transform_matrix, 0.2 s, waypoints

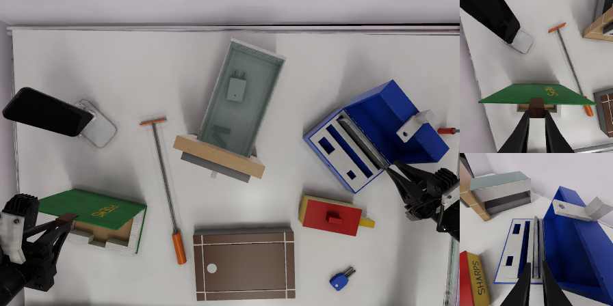R 463 -322 103, 64 58 -50, 67 -74 0, 18. L 363 328 185, 33 -7 -94, -22 -97 0, 22. Camera 537 8 599, -8 2 -100, 0 -100 -2
right matrix: 0.370 0.670 0.644 0.463 0.333 -0.743 0.581 -0.322 0.867 0.000 -0.498 0.103; gripper: 0.018
left matrix: 0.916 -0.225 0.332 0.363 -0.213 -0.974 -0.072 0.328 0.340 -0.005 -0.941 0.185; gripper: 0.022

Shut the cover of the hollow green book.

right matrix: 0.371 0.669 0.644 0.463 0.332 -0.743 0.581 -0.322 0.867 -0.002 -0.498 0.103; gripper: 0.017
left matrix: 0.908 -0.246 0.339 0.327 -0.233 -0.969 -0.078 0.334 0.348 -0.008 -0.937 0.174; gripper: 0.020
